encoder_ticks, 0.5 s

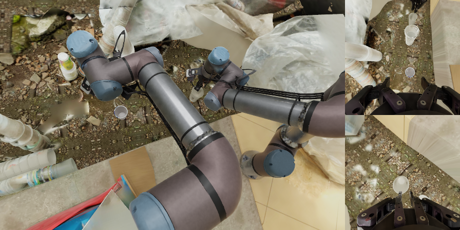R joints -59 -107 -119 -45 90 -6, 495 -51 193, 0 0 -100, -61 79 0, 25. L joints 101 -75 95 -109 -99 -81, 549 385 352, 3 -15 -99, -100 -3 -3, 87. Camera 173 378 1125, 21 -24 -95, -33 -93 16
1374,834,696,1537,3072,1979,25,3192,1190,3130,803,918,1131,87

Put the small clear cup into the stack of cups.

1356,827,674,1565,3072,1966,24,3192,1190,3130,803,918,1131,87
